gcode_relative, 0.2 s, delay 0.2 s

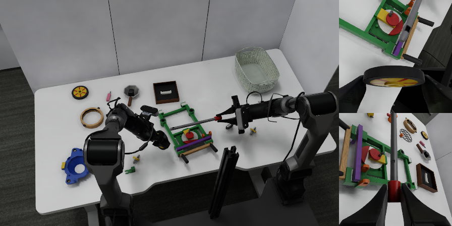R 276 -124 129, 31 83 -47, 80 4 60, 16. L 222 125 133, -9 -57 -82, -73 -52 44, 73. Camera -433 230 1231, 57 -12 -81, -21 -98 0

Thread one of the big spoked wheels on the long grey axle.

T1 G91 G1 X-0.3 Y0.1 Z0.7 A0.0 B-0.2 C0.2 S0.0
T2 G91 G1 X1.6 Y-0.8 Z2.4 A-0.2 B-2.6 C-2.9 S32.5
